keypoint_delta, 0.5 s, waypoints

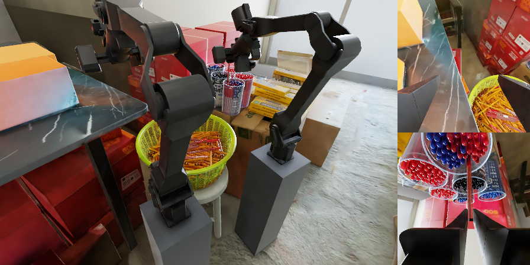R 132 267 867, -20 65 74, -96 0 -27, 5. L -241 205 603, -41 65 64, 85 2 52, 86. Camera 499, 0 59 81, 100 0 0

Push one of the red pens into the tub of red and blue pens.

R500522500495500498506500501 L500500500504500502496500498
